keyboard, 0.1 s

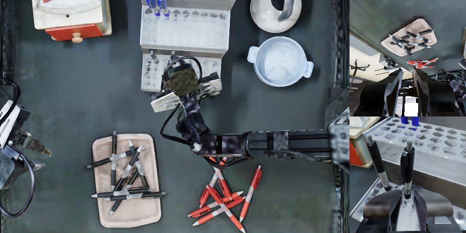R 7 759 137, -26 44 86, 95 -4 31, 9. L -240 643 -62, 54 77 -32, 51 0 86, 14. Camera 852, 1 100 2, 100 -1 0

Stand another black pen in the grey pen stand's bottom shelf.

R> x9
